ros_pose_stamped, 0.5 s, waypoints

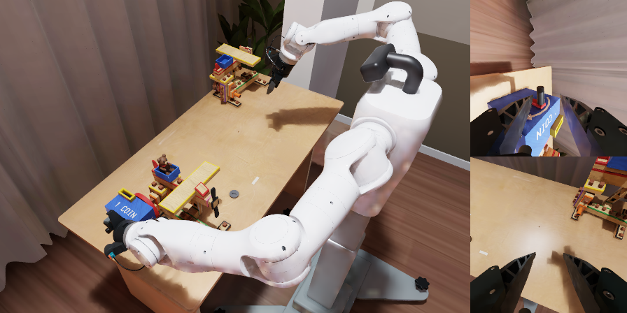R 480 -261 212, 35 13 -93, 33 -94 0, 49. L 531 542 171, 83 -5 -55, 55 -2 83, 46. Camera -79 816 1036, 39 -58 -71, -83 -56 0
right_pose: {position: {x: 0.4802, y: -0.2607, z: 0.2119}, orientation: {x: -0.967, y: -0.166, z: -0.188, w: 0.033}}
right_gripper: {position: 0.0489}
left_pose: {position: {x: 0.5314, y: 0.5423, z: 0.1710}, orientation: {x: 0.638, y: 0.607, z: 0.323, w: 0.347}}
left_gripper: {position: 0.0461}

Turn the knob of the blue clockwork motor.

right_pose: {position: {x: 0.4802, y: -0.2607, z: 0.2119}, orientation: {x: -0.967, y: -0.166, z: -0.189, w: 0.032}}
right_gripper: {position: 0.0498}
left_pose: {position: {x: 0.5319, y: 0.5428, z: 0.1566}, orientation: {x: 0.636, y: 0.612, z: 0.319, w: 0.346}}
left_gripper: {position: 0.0451}
